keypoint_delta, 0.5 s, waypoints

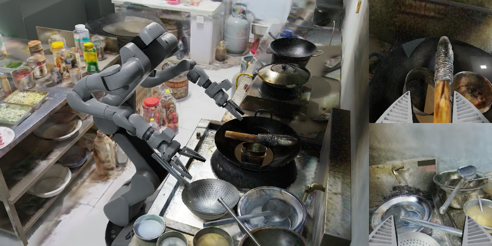R 52 1049 1192, 81 36 -46, -52 6 -85, 106. L 309 1107 1691, 74 59 -33, -29 -16 -94, 64. Base. Camera 1310, 0 56 83, 100 0 0

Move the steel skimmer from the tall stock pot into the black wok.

R552500452482499439474517507 L500500500499499496501501504 B500500500
